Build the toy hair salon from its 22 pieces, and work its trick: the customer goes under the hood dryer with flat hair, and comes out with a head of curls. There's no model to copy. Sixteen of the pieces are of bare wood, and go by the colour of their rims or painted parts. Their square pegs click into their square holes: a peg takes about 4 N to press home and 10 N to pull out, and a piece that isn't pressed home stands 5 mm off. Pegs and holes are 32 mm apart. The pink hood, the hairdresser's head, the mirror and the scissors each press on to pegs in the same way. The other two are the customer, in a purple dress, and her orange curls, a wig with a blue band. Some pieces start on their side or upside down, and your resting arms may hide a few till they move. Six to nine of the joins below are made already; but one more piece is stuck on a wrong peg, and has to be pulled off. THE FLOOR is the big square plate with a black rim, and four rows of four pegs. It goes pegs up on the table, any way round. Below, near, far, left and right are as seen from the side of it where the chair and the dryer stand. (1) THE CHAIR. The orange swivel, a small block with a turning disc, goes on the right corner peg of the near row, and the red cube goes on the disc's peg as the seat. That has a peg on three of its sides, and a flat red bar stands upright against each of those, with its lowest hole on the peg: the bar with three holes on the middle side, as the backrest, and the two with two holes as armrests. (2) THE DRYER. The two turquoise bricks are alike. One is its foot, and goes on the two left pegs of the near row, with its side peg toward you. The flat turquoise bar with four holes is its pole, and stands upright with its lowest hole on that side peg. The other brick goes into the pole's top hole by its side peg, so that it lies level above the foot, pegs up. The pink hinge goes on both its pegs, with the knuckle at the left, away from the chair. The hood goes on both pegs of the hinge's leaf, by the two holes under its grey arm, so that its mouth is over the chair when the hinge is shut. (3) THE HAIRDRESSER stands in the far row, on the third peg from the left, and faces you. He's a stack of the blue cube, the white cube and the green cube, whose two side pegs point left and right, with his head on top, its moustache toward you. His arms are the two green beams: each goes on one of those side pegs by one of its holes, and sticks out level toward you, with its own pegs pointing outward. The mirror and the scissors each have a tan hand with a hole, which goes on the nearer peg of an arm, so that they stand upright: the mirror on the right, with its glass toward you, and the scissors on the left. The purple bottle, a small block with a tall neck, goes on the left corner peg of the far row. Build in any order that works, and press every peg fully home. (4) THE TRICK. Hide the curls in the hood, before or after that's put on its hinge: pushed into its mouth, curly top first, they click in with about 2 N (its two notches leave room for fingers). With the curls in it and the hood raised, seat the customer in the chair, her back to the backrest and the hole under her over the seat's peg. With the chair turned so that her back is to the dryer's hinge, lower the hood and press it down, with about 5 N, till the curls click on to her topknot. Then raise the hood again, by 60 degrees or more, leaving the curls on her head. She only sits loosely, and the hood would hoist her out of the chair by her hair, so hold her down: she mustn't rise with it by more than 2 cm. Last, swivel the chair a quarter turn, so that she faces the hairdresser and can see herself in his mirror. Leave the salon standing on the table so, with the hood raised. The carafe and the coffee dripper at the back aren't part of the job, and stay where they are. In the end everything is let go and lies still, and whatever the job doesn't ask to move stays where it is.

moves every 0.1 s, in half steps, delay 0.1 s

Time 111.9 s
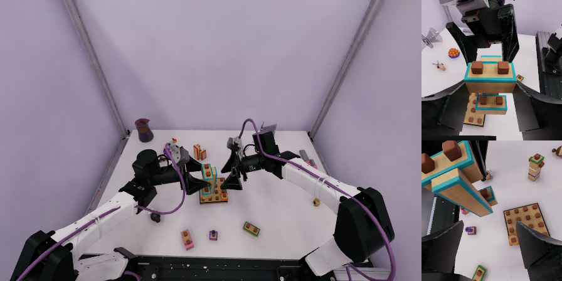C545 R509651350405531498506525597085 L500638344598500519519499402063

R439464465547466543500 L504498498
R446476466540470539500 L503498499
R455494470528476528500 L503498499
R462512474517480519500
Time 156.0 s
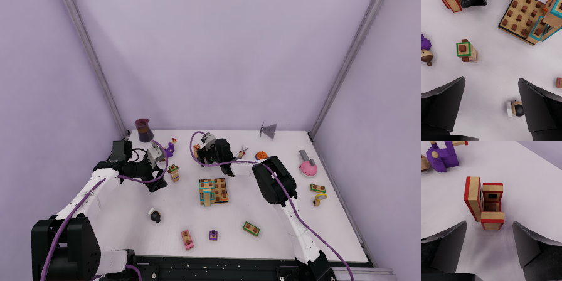C545 R489694419437533570574498568074 L452666363569557545554501416085

R481524510492500498500
R484526504492500498500
R486528501490500497500
R487528499490500497500
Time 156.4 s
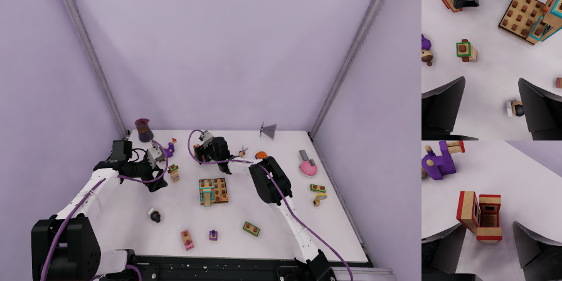C545 R486695423436531570574497568074 L452666363569557545554501416085

R485526498490500497500
R484524500490500497500
R483524497490500497500
R488524493490500497500
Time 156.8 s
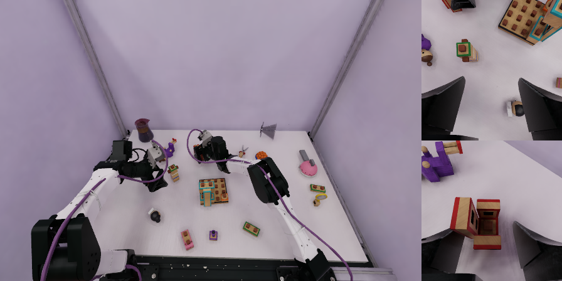C545 R485696425436531570574497568074 L452666363569557545554501416085

R492522486490500497500
R493522484490500497500
R493518484492500498500
R493518484492500498500
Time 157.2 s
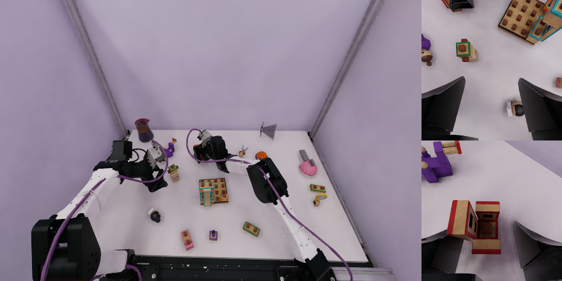C545 R484697426436532570573497568074 L452667363569557545554501416085

R493518484492500498500
R493518484492500498500
R493518484492500498500
R493518484492500498500
R494518487492500498500
R498514492495500497500
R502510497
R506508501
